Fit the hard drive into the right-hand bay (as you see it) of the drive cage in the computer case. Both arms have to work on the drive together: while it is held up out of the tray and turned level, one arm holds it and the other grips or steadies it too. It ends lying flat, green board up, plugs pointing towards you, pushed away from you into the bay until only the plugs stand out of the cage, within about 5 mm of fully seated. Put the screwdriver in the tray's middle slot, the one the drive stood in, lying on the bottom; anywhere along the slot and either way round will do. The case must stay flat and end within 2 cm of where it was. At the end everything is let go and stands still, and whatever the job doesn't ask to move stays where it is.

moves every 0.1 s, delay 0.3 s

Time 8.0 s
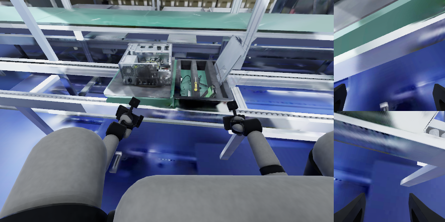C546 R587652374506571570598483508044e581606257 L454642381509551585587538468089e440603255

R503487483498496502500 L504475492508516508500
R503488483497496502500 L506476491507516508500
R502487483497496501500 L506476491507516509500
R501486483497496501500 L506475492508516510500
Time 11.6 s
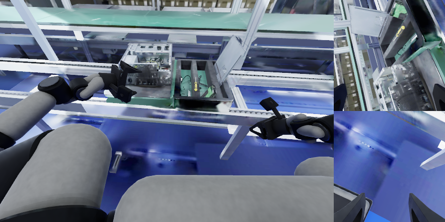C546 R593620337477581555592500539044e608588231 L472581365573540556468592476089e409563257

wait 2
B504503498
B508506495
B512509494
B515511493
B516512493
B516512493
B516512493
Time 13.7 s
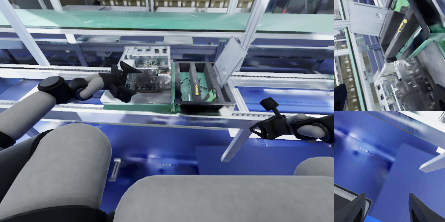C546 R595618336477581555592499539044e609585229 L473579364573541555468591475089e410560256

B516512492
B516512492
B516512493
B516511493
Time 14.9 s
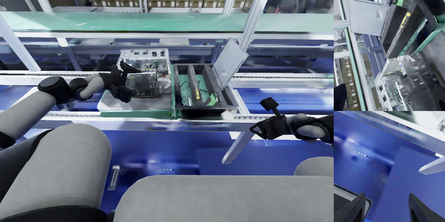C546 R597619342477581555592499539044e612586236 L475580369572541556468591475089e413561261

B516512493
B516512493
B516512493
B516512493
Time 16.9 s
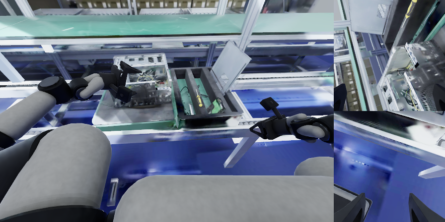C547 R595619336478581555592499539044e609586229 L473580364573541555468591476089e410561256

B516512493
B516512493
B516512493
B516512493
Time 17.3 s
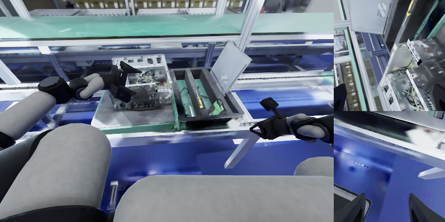C546 R594618338477581555592499539044e609585232 L472579365572541556468591475089e410560257

B516512493
B517512492
B517512492
B517512493
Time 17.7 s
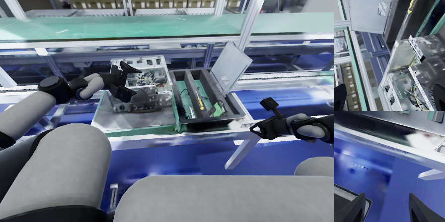C546 R592617339477581555592499539044e607585232 L470578366573541555468591475089e408560259

B516512493
B516512493
B516512493
B516512493
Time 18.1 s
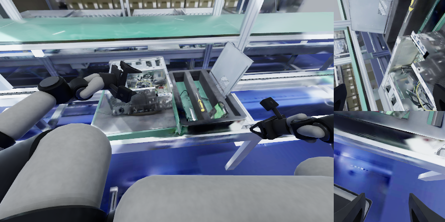C546 R593617339477581555592499539044e607585233 L471578367572541556468591475089e408559259

B516512493
B516512492
B516512492
B516512493
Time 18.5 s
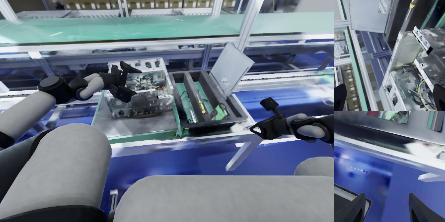C546 R591618340477581555592499539044e605586233 L469579367573541555468591475089e406561260

B516512493
B516512493
B516512493
B516512493
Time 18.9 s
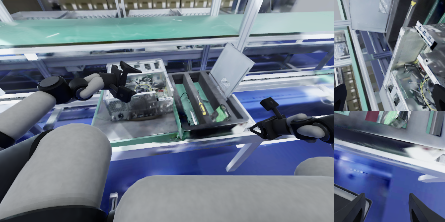C545 R590619336477581555592499539044e604587229 L468580364573541555468591475089e405561256

B516512493
B516512492
B516512492
B516512493
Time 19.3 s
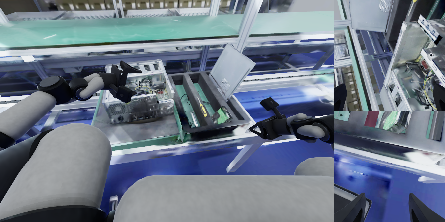C546 R595616341477581555592499539044e609583234 L472577368572541556468591475089e410558260

B516512493
B516512493
B516512493
B516512493
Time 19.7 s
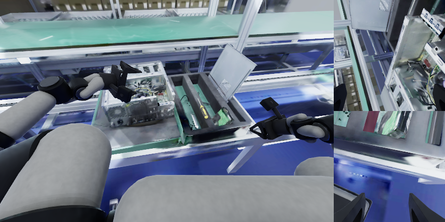C546 R594615339477581555592499539044e608583232 L472576366573541555468591475089e409558259

B516512493
B516512492
B516512492
B516512492
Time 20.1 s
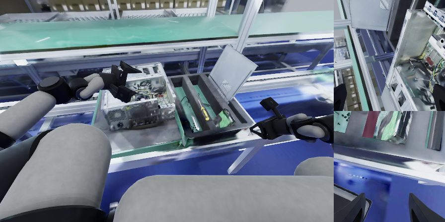C546 R593616341477581555592499539044e608583234 L471577369573541555468591476089e408558261

B516512493
B516512493
B516513493
B516513493
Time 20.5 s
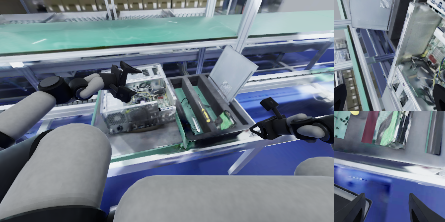C547 R594618339478581555592499538044e608585232 L472579367573541555467591476089e409560260

B516513493
B516512493
B516512493
B516512493
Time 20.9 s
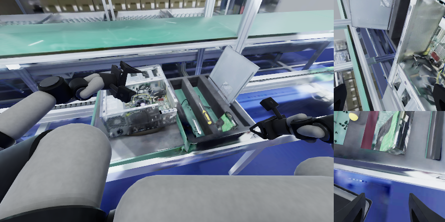C545 R594612342477581555592499539044e609580236 L471573369572541556468591475089e410554261

B516512492
B516512492
B516512493
B516512493
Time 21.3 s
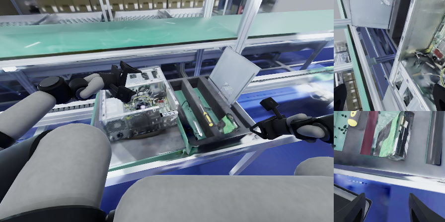C547 R593621341477581555592499539044e607588234 L471582368573541555468591475089e408563261

B515512493
B515512493
B516512492
B516512493
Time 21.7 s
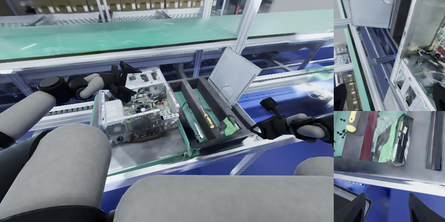C546 R592623339478581555592499539044e606590232 L470584366573541555468591476089e407565259

B516513493
B516513493
B516513493
B516512493
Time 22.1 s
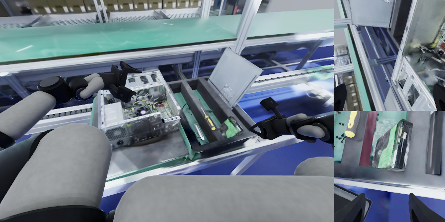C546 R593618337478581555592499538044e607585231 L472579366573541555467591476089e408560259

B516512492
B516512492
B516512492
B516512493
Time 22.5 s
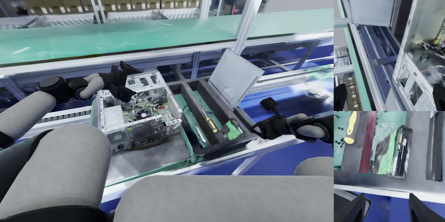C546 R594617339477581555592499539044e609584232 L472578366572541556468591475089e410559258

B516512493
B515512493
B515513493
B515513493
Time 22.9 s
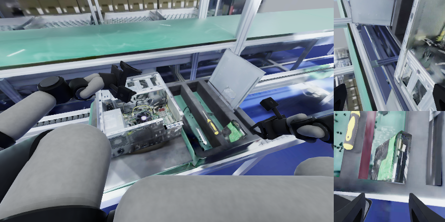C546 R594619338477581555592499539044e609586232 L472580365572541556468591475089e410561257

B516513493
B516512493
B516512493
B516512493
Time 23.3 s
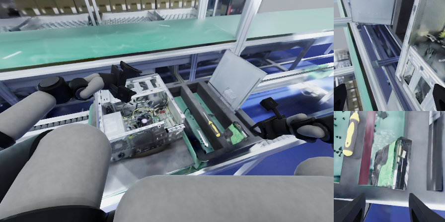C546 R592615340477581555592499539044e607582233 L470576367572541556468591475089e408557259

B512509495
B508506497
B504504498
hold
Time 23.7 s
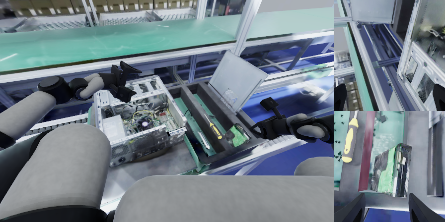C546 R596615343476581554591499540044e612582236 L473576368572541557468591475089e413557259

hold
hold
hold
R501503502497500503500
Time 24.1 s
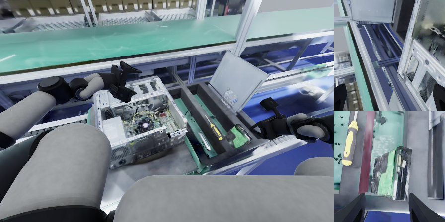C546 R596618335477581555592499539044e611586229 L474579363573541556468591475089e412561255

R502508504495500506500
R504513506492501509500
R505515507490502510500
R506515508489502511500e513484524
R507514509489502511500e513481525
R507506507494502505500
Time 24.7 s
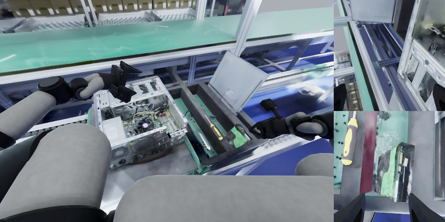C546 R598624337470582548592511537044e612584233 L474579363573541556468591475089e412561255

R505504507496501505500
R502507506494501507500
R504509506493501507500
R502501505497501504500
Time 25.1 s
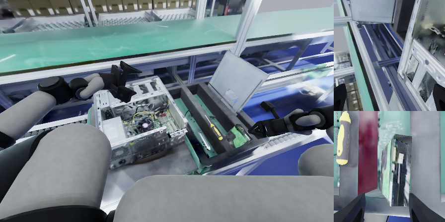C546 R600630339461584539591527532045e616580241 L474579363573541556468591475089e412561255

R502500505498501503500
R502503503497501504500e504490509
R501504503496500504500e504489511
R503503504496500503500
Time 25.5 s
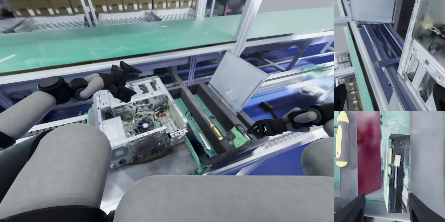C546 R601633341455583533589537528045e617577246 L474579363573541556468591475089e412561255

R503502505497501504500
R504502505498501503500
R502501503
R500499502
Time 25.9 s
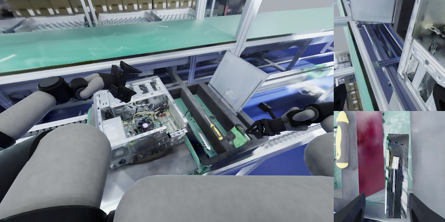C546 R601635342450582529586543525045e618575250 L474579363573541556468591475089e412561255

hold
hold
R497504502
R495509504
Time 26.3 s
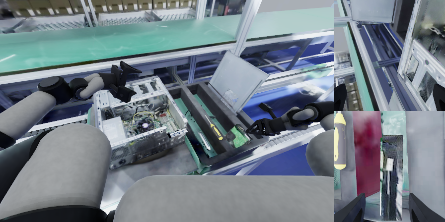C546 R602636343449582528586545524045e618574252 L474579363573541556468591475089e412561255

R492512505499501500500
R492511505
R493509506
R496506504
R497505504
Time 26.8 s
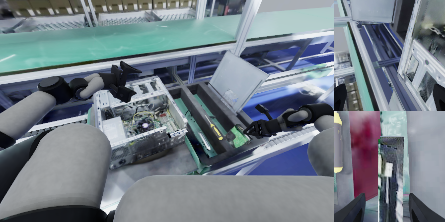C546 R599640344449582527586546524045e617575253 L474579363573541556468591475089e412561255

R498505504
R497505503
R496506503
R496506504
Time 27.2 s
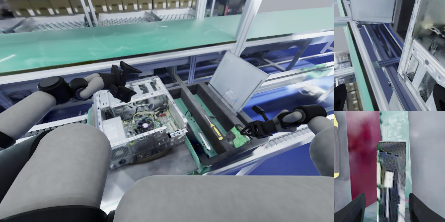C546 R598643345449582527586546524045e616577255 L474579363573541556468591475089e412561255

R497504503
R499501502501501500460
R501499502501501499460
R500499501500500500470
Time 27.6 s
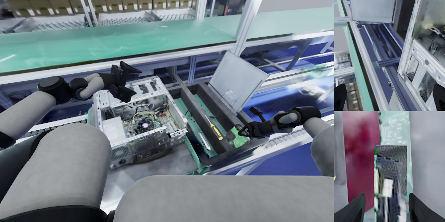C546 R596645345449582527586546524045e615578255 L474579363573541556468591475089e412561255

R500499500500500500475
R499499500500500500475
R499499500500500500475
hold
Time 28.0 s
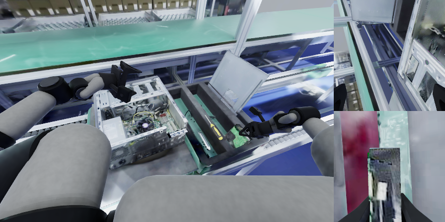C546 R596646346450582528586545523026e615578255 L474579363573541556468591475089e412561255

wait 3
R499493501
R499486502
R499472502
R499461504
R501463506
R503463506
R501459505
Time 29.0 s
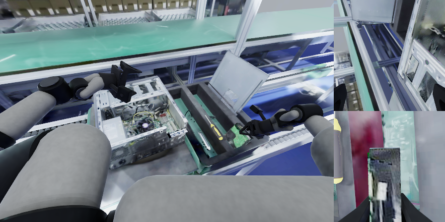C546 R595641345449582527586546522026e615578255 L474579363573541556468591475089e412561255

R500455507
R501455508e509477508
R501455507e510474509
R503456506500500498490
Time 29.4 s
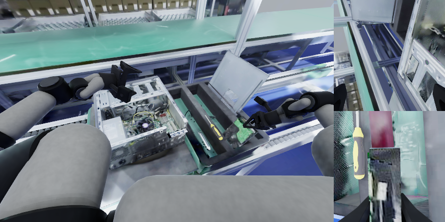C546 R595628346449582527586546522026e616575256 L474579363573541556468591475089e412561255

R503470505
R501469506
R498464505e505479508
R499455506501500500490e506474511
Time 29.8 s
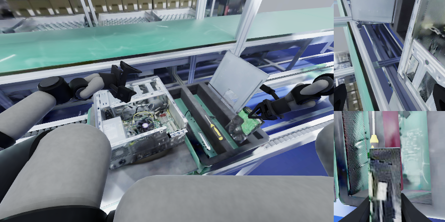C546 R596614347451583526587545522026e619569259 L474579363573541556468591475089e412561255

R499453510502501500490 L502499500501499499500
R495456510502502502490 L504500500
R493471507502502502490 L504501499
R484480509504504506490 L507500500501498499460
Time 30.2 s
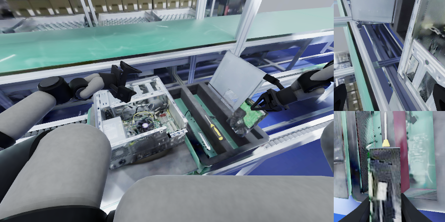C546 R594601349450582526586546522026e620564262 L474579363573541556468591475089e412561255

R478483512505507510490e510477491 L512500501501497498460
R472487513506509513490e511478487 L517501499502498497467
R471490512507509512490 L516500501502497498487
R482495508504505507490 L512501499
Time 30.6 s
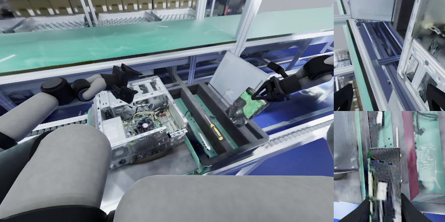C546 R587591353444576533583553517026e620560264 L477580363571540558469592475055e412562255

R480497507504505509490e503493494 L511501499501498498500
R472492514507508513490e503495493 L513502501502497498500
R478491507504505509490 L513501498
R478494507504505509490 L512500499501498498500
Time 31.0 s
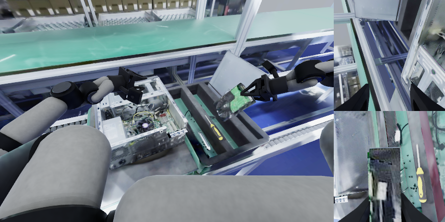C546 R579590357439567542578562513026e622558260 L481580364570538561471593476041e413566254

R473492514507509512490 L514500501502496498500
R462491515508509517490e498509497 L519500500502497497500
R462492513507509517490e497507499 L518501500502497497500
R479491507505505509490 L510499501502498498500
